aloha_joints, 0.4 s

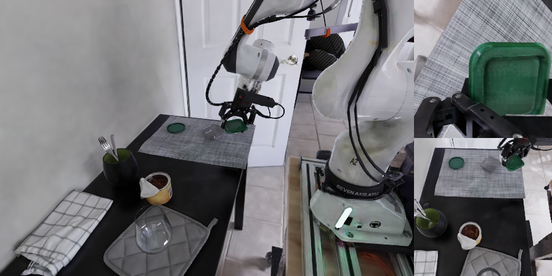R joints -75 17 28 -141 31 152 -22, 357 -297 72, 26 28 -92, 77 51 37, 82. Camera 184 503 559, 28 -79 -54, -95 -31 -4
[-1.313, 0.304, 0.488, -2.465, 0.549, 2.649, -0.378, 0.96]

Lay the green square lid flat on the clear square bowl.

[-1.250, 0.448, 0.426, -2.174, 0.314, 2.413, -0.376, 0.60]
